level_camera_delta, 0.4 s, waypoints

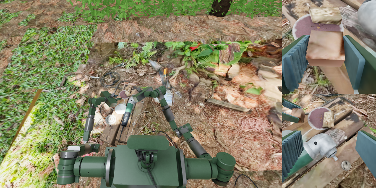R -9 1106 772, -43 74 52, 77 -1 63, 64. L -175 1220 809, 64 58 51, 63 -1 -78, 36. Camera 1267, 2 82 57, 100 -2 0

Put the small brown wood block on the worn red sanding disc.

R499499499499500500499 L521518540501501500464
